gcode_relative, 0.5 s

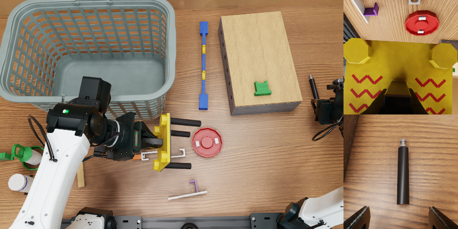R 358 -409 43, 70 7 -71, 8 -100 -2, 54. L 197 103 211, -3 -70 -71, 100 1 -5, 17. Camera 21 35 895, 34 3 -94, -2 -100 -4

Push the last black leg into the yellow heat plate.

T1 G91 G1 X0.9 Y-0.1 Z-0.5 A0.0 B0.0 C0.0 S55.1
T2 G91 G1 X0.0 Y0.0 Z0.0 A0.1 B0.1 C0.0 S0.0
